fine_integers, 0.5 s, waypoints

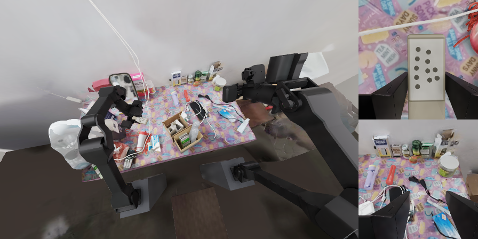R 353 -273 289, 78 3 -63, 3 -100 0, 41. L 419 231 40, -14 -28 -95, -91 42 1, 38. Camera 87 28 631, 43 -8 -90, -20 -98 -1
35268,-27301,28871,-28201,-448,-13516,4083,41949,23070,4046,15399,-24118,2338,3798

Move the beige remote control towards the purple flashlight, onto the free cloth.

35261,-27320,28868,-28207,-442,-13509,4170,41341,22520,6141,16754,-23295,2481,0
